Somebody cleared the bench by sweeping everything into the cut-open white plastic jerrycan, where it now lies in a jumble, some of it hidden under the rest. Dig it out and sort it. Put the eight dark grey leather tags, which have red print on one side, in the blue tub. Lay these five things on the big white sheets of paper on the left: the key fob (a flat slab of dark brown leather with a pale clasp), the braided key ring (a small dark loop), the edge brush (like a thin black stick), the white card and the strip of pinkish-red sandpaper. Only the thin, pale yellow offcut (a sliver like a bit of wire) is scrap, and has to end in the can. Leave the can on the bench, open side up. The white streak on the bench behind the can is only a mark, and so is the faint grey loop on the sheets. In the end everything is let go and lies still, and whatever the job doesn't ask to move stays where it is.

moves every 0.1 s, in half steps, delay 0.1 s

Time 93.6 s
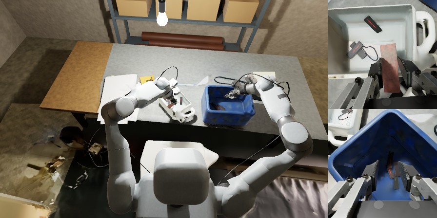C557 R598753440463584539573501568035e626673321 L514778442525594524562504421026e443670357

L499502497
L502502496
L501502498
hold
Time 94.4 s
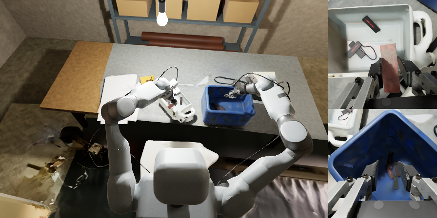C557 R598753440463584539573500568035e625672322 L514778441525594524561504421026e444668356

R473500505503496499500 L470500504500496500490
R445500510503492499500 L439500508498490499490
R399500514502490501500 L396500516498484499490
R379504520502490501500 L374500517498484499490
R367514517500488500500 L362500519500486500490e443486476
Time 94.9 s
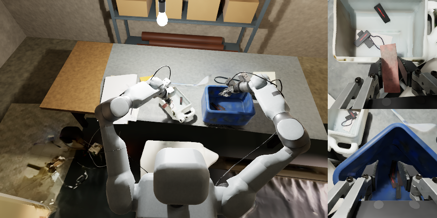C557 R586752444462583540571498571035e622671325 L500778443524594525567503425026e437667354

R369520517499490497500 L362500519500488500490e452486476
R373536515498492499500 L358508517500490500490
R373548515500492500500 L357514521500490500490
R380562513500492500500 L358522521498488499490
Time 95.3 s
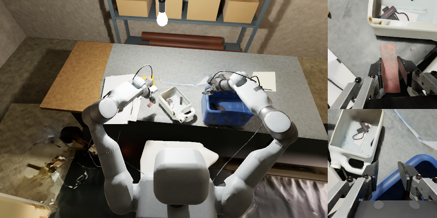C557 R560756449460583539567496575035e613670334 L473778446523594526572502430026e426667350

R378564513500492500500 L363528521498488499490
R381566514498492499500 L359536520500488500490e468526499
R385566516500492500500 L360538518500488500490e471532500
R392564519502494501500 L358540517497486501490
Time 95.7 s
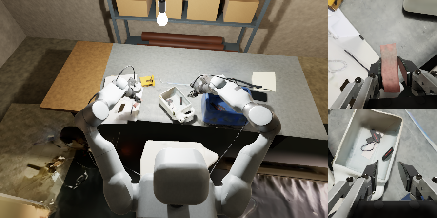C557 R536768453459583538562495578035e602676345 L447784450522594527576501435026e418671349

R396564516500494500500 L359542520499486502490
R417550513 L360542522500488500490
R438536511500496500500 L359542520500488500490
R474518508 L357542519499486502490
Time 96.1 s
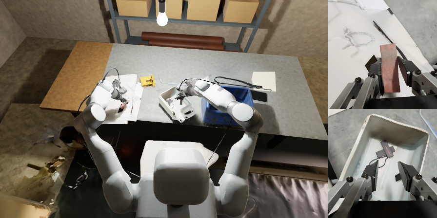C557 R517779456458583537559495580035e590682353 L421792454520594528581500441026e413682350

R492508503 L365542518499488502490
L406548512501492503490
L442554507501494503490e493570506
L482534501500498500514
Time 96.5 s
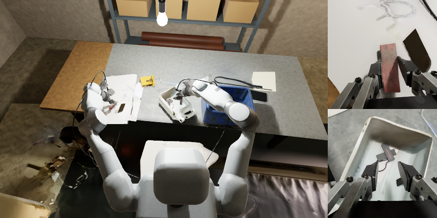C557 R514780457458583537559494581035e588684355 L399801456518594529584501447026e411696353

L493512501501498498514
L496502500500498500512
L496502500
hold
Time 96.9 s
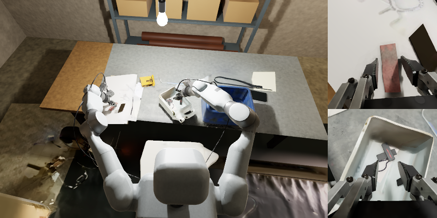C557 R514780457458583537559495581035e588684355 L398804457518594529585500447038e411700353

hold
hold
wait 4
R487522509502498501500 L499490497
R475544522504494502500 L499480497
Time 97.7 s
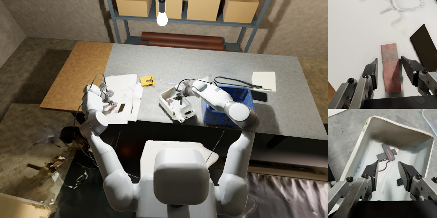C557 R514780457457582537559494581035e587685355 L398803457518594529585500448039e410700353

R464566526501492503500 L499462493506500496500
R464572532503492503500 L497450483511500494500
R466574537505494502500 L498420471516500490500
R466576537504494502500 L507396466517502486500
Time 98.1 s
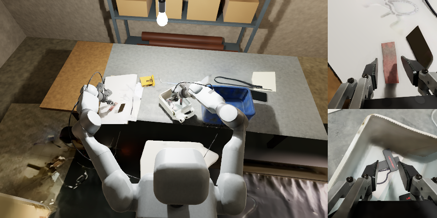C557 R507792463453580536554494584035e579697360 L397796454520592534585501448039e405691347

R467570533503494503500e444598512 L509404471515502487500
R474566534504496502500e443600505 L508426477512502492500
R485546524 L508464488506500496500
R490528513 L504486495e489496486
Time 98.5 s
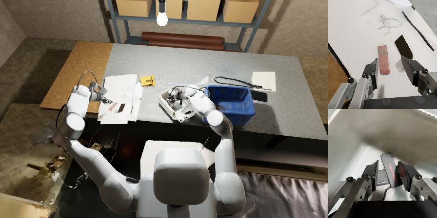C557 R500806468450579535550493586035e568714362 L397779449526587542585500447039e395679335

R499512508
R498506504
R496504498500500500464
R497504497500500500464
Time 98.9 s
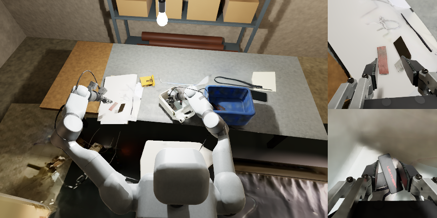C557 R500809470450579536551493586030e565718362 L398778449526587543585500448039e394679334

R495504496500500500475
R495504496498498499478
R495504496498498499478
R498504499500500500478
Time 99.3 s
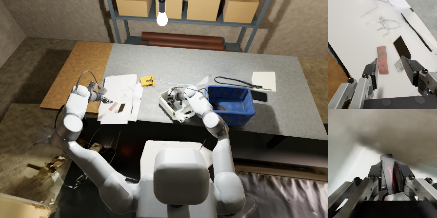C557 R500809470450579536550493586023e565718362 L397779449526587543585500448039e394679334

R501480498
R502454496
R523426482
R545410468e612426485
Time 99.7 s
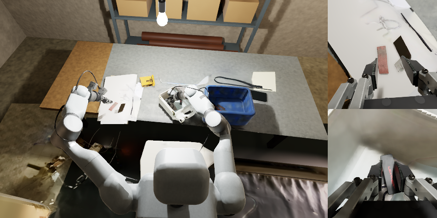C557 R501804469450579536551493586023e569713361 L397779449526587543585500448039e394679334

R565410459e620434473
R556406459
R564416470
R578424483
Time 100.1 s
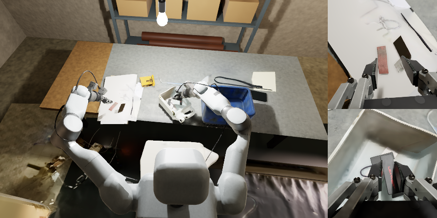C557 R515787462450579536551493586023e590700357 L398779449526587543585500448039e394679334

R570444492
R554456498
R523478497
R508490501 Le506494505
